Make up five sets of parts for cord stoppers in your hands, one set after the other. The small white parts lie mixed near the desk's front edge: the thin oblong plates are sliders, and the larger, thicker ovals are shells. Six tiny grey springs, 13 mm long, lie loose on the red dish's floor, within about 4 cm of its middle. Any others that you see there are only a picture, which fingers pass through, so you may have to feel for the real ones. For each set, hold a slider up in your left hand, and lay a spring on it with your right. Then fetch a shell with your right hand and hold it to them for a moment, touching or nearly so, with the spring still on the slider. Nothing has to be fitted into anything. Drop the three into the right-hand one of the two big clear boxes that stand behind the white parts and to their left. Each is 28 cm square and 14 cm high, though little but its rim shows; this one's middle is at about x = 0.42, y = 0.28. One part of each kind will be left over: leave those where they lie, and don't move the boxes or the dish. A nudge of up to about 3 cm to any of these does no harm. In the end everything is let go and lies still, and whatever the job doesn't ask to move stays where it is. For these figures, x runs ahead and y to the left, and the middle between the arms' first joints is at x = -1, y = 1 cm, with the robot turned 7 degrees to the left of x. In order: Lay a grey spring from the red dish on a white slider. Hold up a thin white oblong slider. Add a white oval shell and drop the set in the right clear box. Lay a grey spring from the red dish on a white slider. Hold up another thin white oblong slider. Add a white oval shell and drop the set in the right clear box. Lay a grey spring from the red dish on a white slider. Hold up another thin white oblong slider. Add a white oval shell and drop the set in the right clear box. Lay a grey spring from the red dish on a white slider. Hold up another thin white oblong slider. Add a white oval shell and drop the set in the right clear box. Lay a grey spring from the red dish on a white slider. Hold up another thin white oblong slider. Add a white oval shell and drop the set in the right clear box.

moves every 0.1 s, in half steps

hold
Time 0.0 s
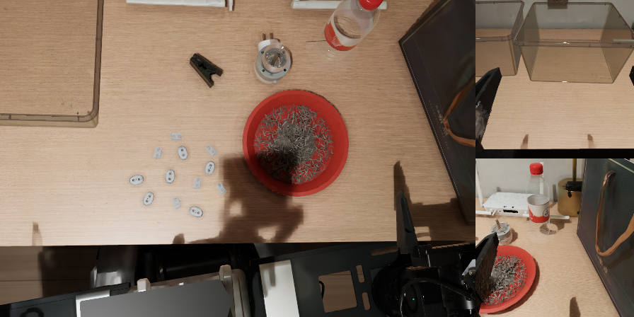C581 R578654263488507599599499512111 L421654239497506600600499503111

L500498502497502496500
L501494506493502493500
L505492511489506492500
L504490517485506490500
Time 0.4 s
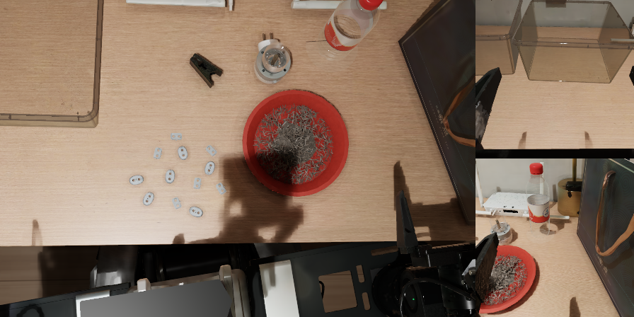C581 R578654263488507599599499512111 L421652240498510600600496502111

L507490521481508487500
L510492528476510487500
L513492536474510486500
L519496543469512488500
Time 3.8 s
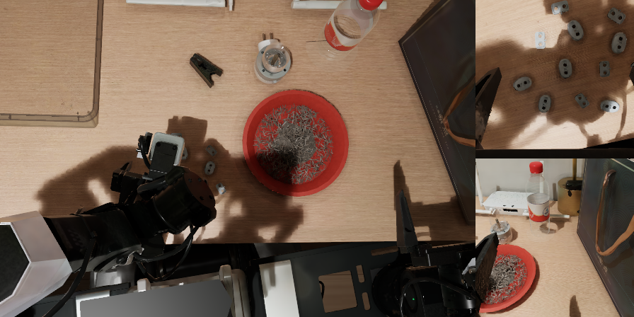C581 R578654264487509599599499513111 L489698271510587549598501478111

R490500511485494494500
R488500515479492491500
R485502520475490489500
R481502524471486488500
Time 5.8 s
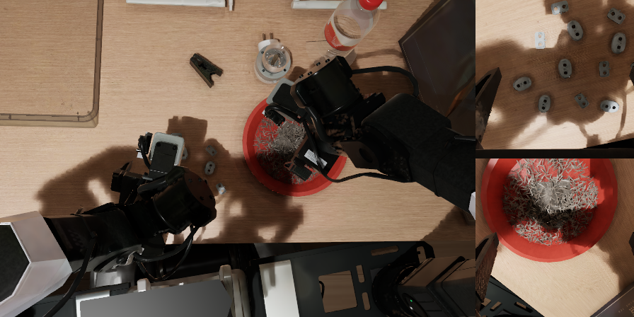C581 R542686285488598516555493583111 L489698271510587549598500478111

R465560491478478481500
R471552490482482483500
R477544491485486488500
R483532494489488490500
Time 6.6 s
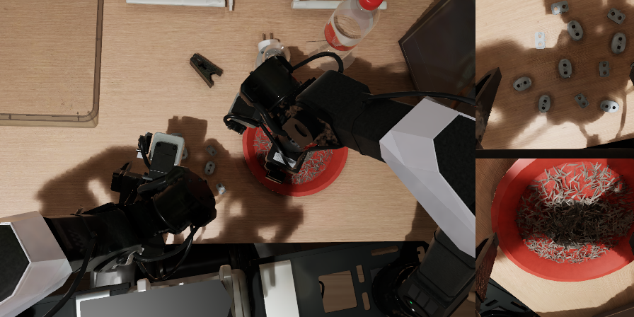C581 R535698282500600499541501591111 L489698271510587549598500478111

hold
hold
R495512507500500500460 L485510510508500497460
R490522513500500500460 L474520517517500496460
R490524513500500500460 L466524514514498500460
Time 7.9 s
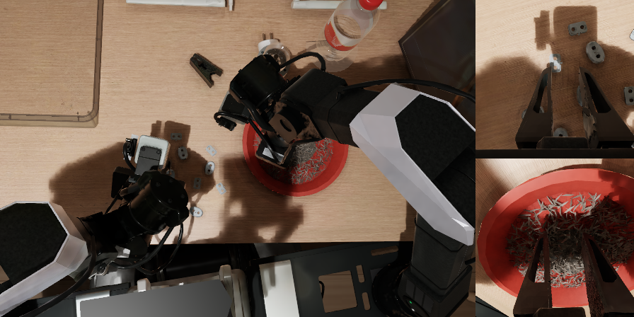C581 R532706285500600500540500592027 L486705277516575564598498478023

R502508500 L490516503
R502504498 L492510501
L494506501
L496504501
L496504499
L496504499
L496502499
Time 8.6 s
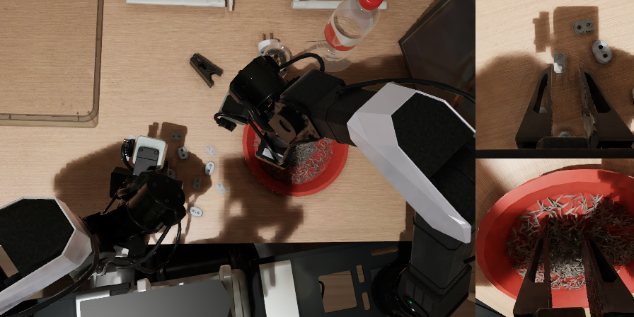C581 R532707285500600499540500592027 L485707277515575564598499478023

hold
hold
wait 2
R500506502
R500510500
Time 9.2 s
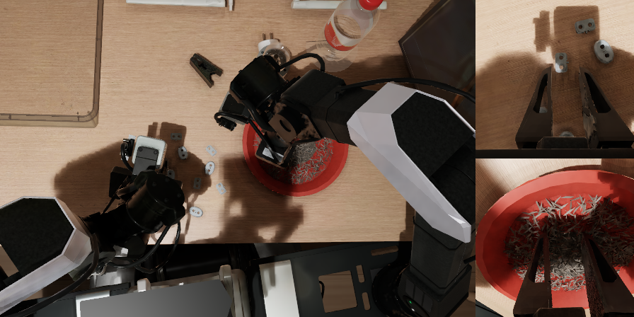C581 R532707285500600500540500591027 L485707277515575564598499478023

R500514500
R500514498
R500514498
R500514498
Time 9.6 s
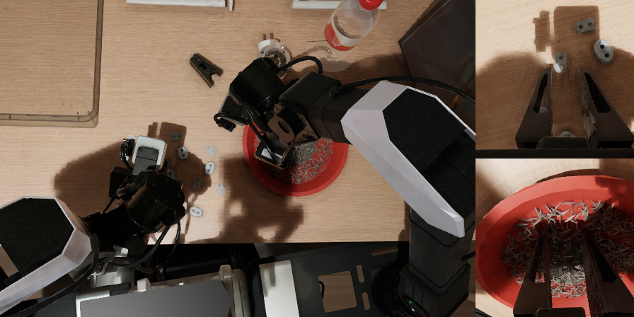C581 R532709285500600500541500591027 L485707277515575564598499478023

R500514498
R500500500
hold
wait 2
L500506502
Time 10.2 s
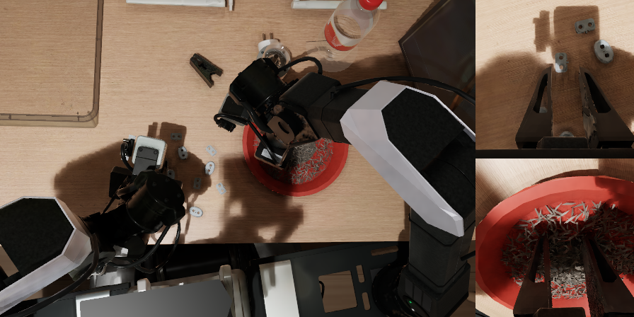C581 R532710285500600500541500591027 L485707277515575564598499478023

L497512504
L496512503
L493514505
L495514505
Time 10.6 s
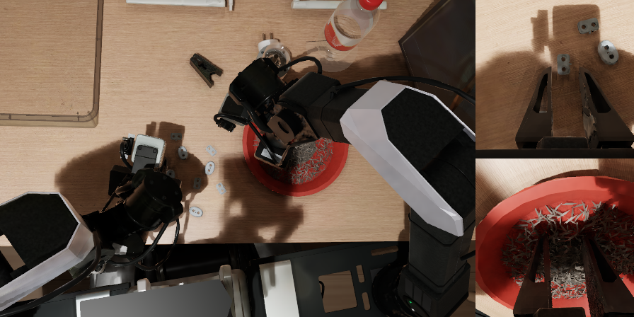C581 R532710285500600500540500591027 L484708278515575564598499478023

L497512504
L498508500
hold
hold
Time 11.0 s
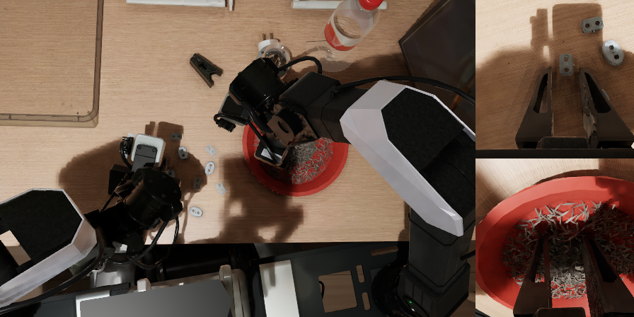C581 R532710285500600500540500591027 L484710278515575564598499478023

hold
L500504502
L500506500
L500504500
L498504498
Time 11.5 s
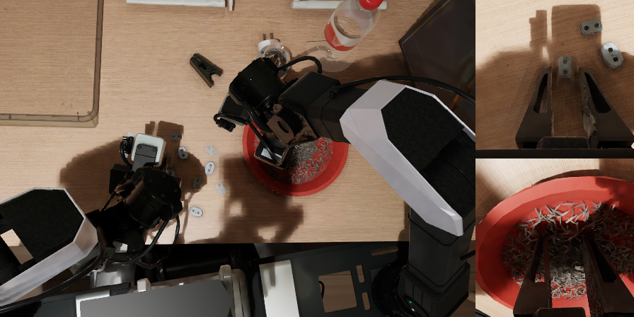C581 R532710285500600499540500591027 L484710279515575565598499478023

L498504498
L498504498
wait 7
R500500500502500500495 L498502500500500502495
R500500500502500500495 L498502500500500502495
R500500500500500500491 L500502498500500502491
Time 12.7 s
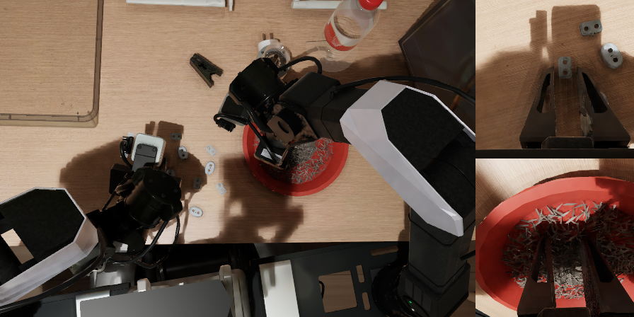C581 R532710285500600500540501591022 L484710279515575565598499478017

R500500500500500500491 L498502498500500502491
R500500500500500500491 L498502498500500502493
R500500500500500500492 L496502499500500502495
R502500500500500500493 L496502499500500502495
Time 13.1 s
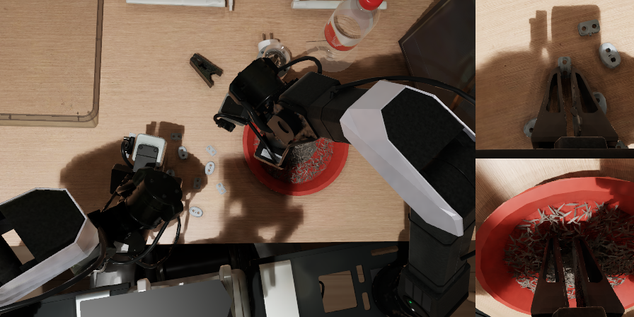C581 R532710285500600499540501591010 L485710279516575565598499478008

R502500500502500500495 L496502499500500502495
R502500500502500500495 L496502499500500502495
R502500500500500498495 L498502500500500502495
L498502500500500502506
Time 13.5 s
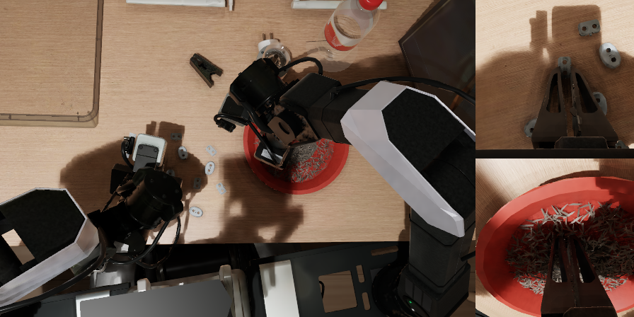C581 R532710285499600500540501591003 L485710279516575565598499478008

hold
hold
R500492500500500500506 L498490500
R500484500 L498478500
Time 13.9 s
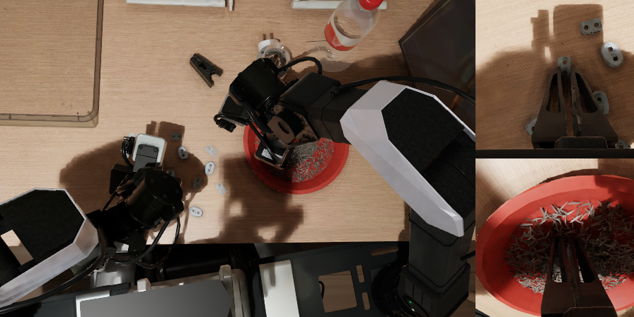C581 R533709285501600499540500592003 L484710278514576564598501478008

R498486500 L500480500
R496488503 L507480505503500494500
R496490503 L511482508505498493500
R496492501 L511484508505498493500
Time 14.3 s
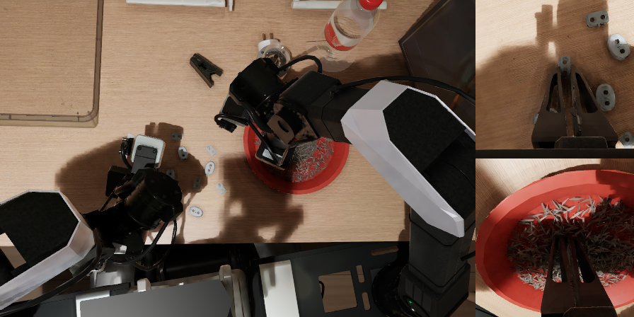C581 R533709285501600499540501592003 L483710277512577563597503478008

R496492501 L511484508503500492500
R496492501 L511484508503500492500
R496494501 L509486507503500494500
R498496500 L505492505
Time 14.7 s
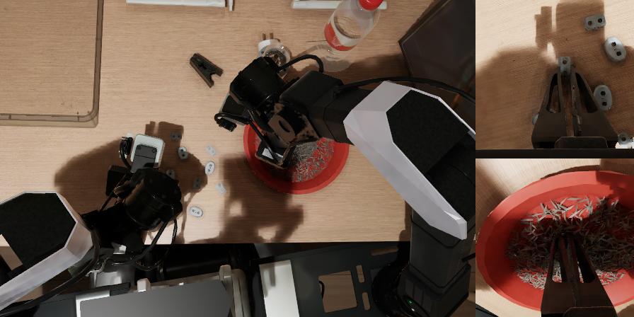C581 R533708285500600500540500592003 L483708278513576563597501478008

L504496503
L504498501
hold
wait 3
R500492500 L498496500
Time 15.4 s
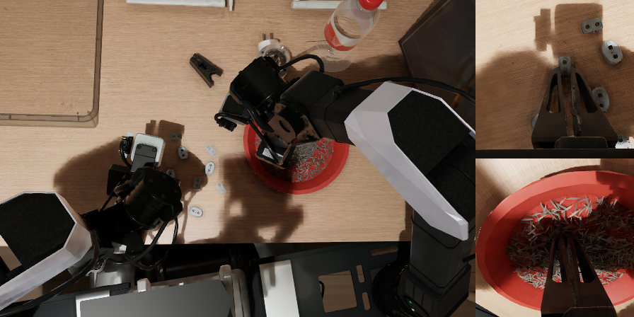C581 R533708285500600500540500592003 L484708278514576564597501478008

R500486500 L498490498
R496470503496506503500 L499480496502506500500
R492458503489512507500 L499474494504512501500
R481442508480518513500 L503464492504520499500
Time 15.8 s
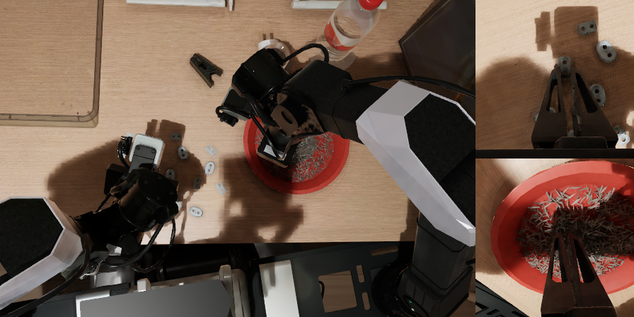C581 R532702284498600492544508589003 L484705277518575563596501472008

R475432509476522515500 L507458491504526499500
R460436513478522517500 L515454494504526497500
R448446511478522517500 L519456494504526497500
R438464510476522517500 L525462495504526497500
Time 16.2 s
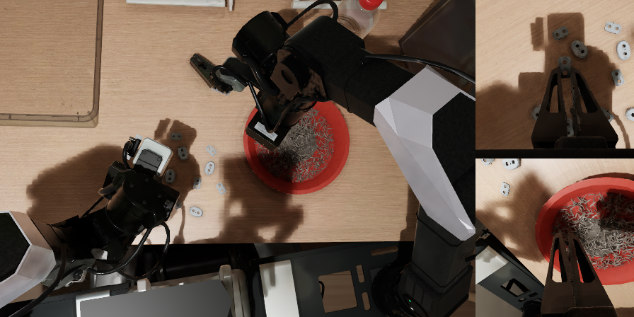C581 R524689285483596477556529578003 L488697275531574560589500453008

R432476509475522519500 L529466496504526497500
R433488501477520519500 L533472498504524497500
R442496496482516516500 L530478500504522499500
R455502492486512512500 L524484499504516499500
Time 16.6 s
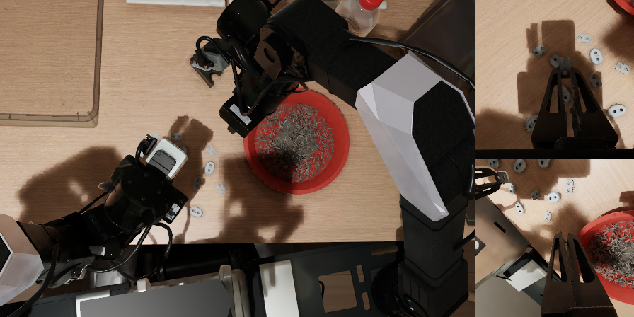C581 R512686285468589467561546564003 L493693275542571556580500440008

R463506489491510509500 L518492500502514498500
R471510488493508507500 L516498502502514498500
R478510487493504505500 L513500506502512500500
R483510488494502503500 L510502503502510500500
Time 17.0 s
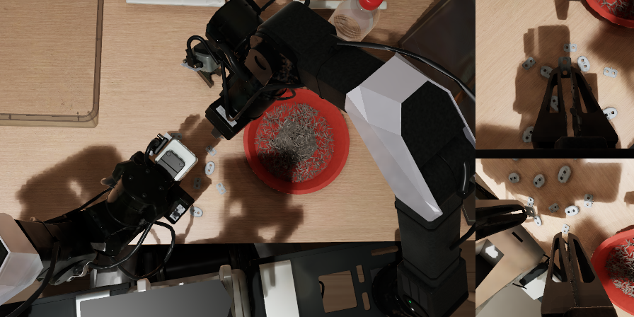C581 R507687283462585465562552559003 L497691275549570553574500432008

R485510490496502503500 L507502505500508500500
R491508493 L502506502
R491510493 L501506504500504502500
R489510490 L501510504502508502500
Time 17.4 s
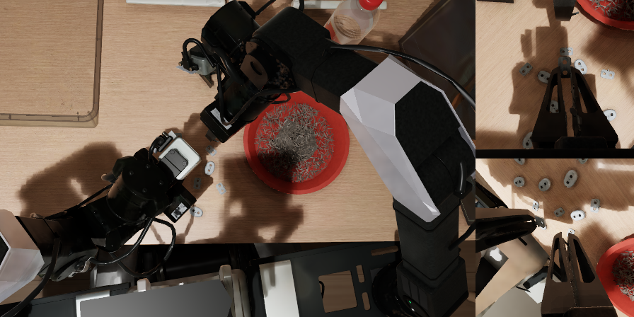C581 R505688282460585464562553558003 L499691275551569551570500429008

R487512488 L503510506502510500500
R493510491 L499510506500506500500
R497506496 L496508503
R498504498 L496506501
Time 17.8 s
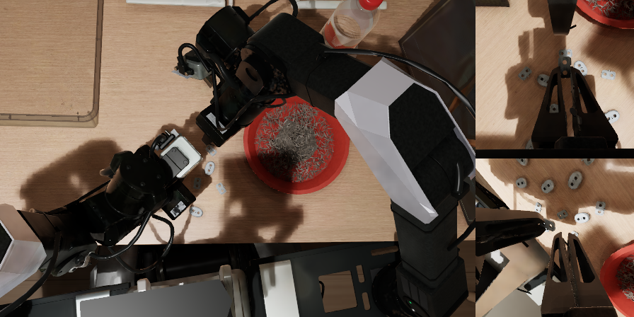C581 R504689281460584464562554558003 L499692276554569549568500426008

R498504500 L498504500
R498504500 L498504500
R500504498 L498504500
R500504498
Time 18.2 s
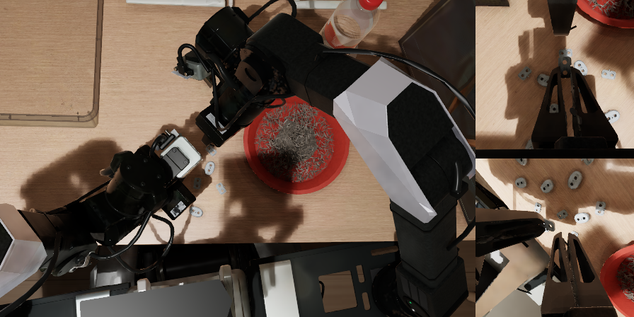C581 R504689281461584464562554557003 L499692276553569549568500426008

hold
hold
hold
R498500500497510496500
R498502500495516491500
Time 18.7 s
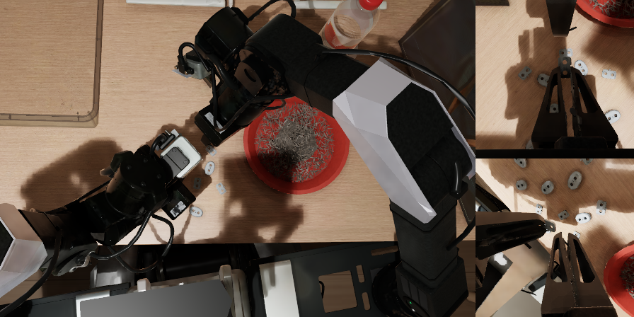C581 R503689281460584464566554553003 L499692276553569549568500426008

R496502497494522487500
R494502497492528485500
R492502497490530485500
R492502497490530487500
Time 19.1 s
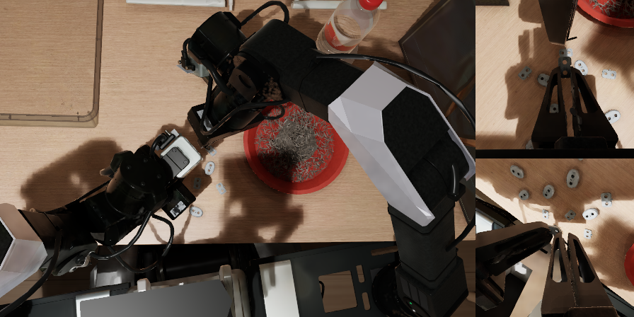C581 R502690280462586465580549533003 L499692276553569549568500426008

R492504497487528488500
R492504497487528488500
R493506495485528490500
R491504495485528492500
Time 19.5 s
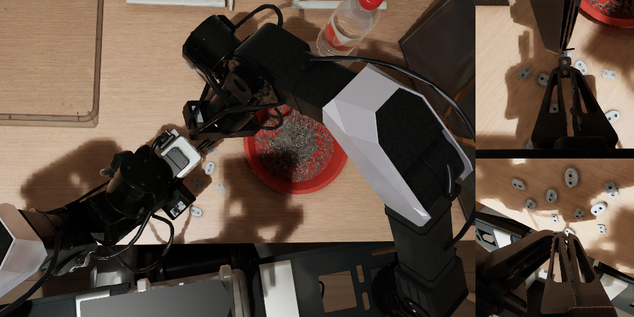C581 R500690279462585465589544510003 L499692276553569549568500426008

R493506495487524494500
R495506493488518496500
R497504496494508499500
R498504498
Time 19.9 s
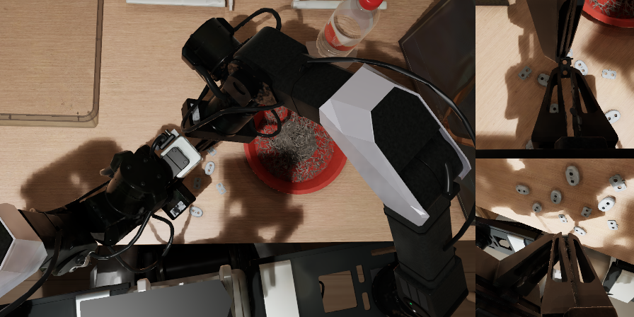C581 R499691279460584464590543498003 L499692276553569549568500426008

hold
hold
hold
hold
R498500500500500500514
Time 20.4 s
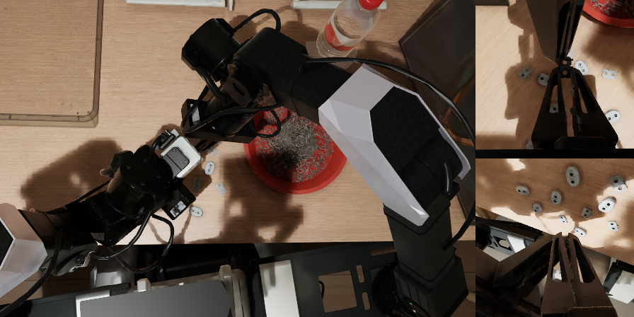C581 R499692278460584464590543498005 L499692276553569549568500426008

R498500500500500500505
hold
hold
hold
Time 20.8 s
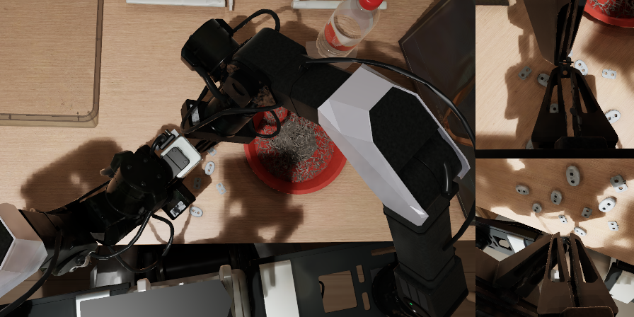C581 R499692278460584464590543498006 L499692276553569549568500426008

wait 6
R502498500
R504496501
R503490504 L498498500500502500500
R505486507 L496494497500506500500
R505478509506492499500 L490488497500508500500
R507474509510484497500 L487484494500510500500
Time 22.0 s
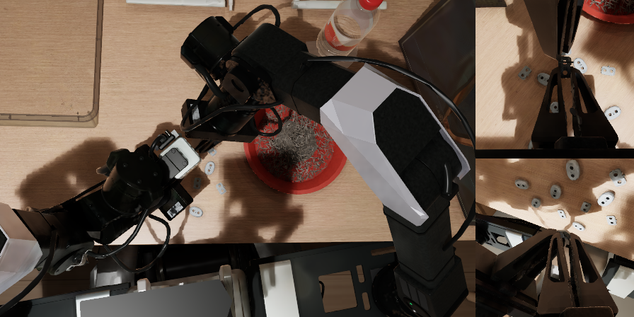C581 R500689278462585463591542502006 L498691275555569546564500423008

R495478505517474496500 L479478493500510500500
R486486500521468495500 L473474494500510500500
R477498491523466495500 L464472495500510500500
R477506489523466497500 L462470497502510498500
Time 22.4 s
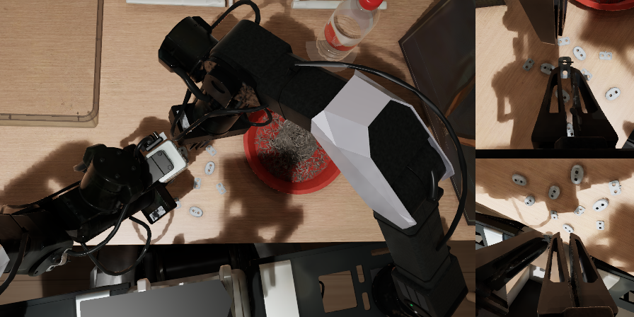C581 R498687279471590468590537523006 L495688273558570541558500418008

R479508489522466499500 L458472498502510498500
R480510487522466499500 L456474500500508498500
R480512487522466501500 L453476504500506500500
R480512487522466503500 L453476504502508500500
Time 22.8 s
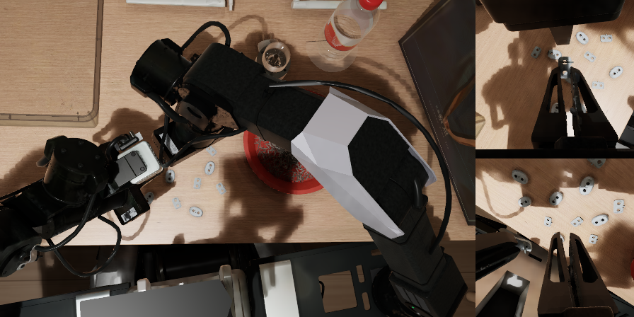C581 R495689276479595476581531550006 L487684272562570536550500414008

R481512489522468503506 L453478504502508498500
R483514488522468503506 L451480504500508498500
R483514488521468507506 L451482506500506500500
R486514486521470509500 L451482508500506500500
